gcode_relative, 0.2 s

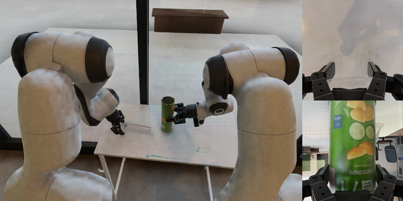R 511 -41 122, -1 96 -29, -100 1 4, 66. L 468 204 37, -1 -39 -92, 100 -3 0, 52. Camera -164 24 829, 74 3 -67, 5 -100 1

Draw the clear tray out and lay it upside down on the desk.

T1 G91 G1 X-0.2 Y0.2 Z-6.1 A0.1 B0.2 C0.0 S26.6
T2 G91 G1 X0.3 Y1.5 Z-5.0 A5.2 B-0.2 C-0.1 S52.0
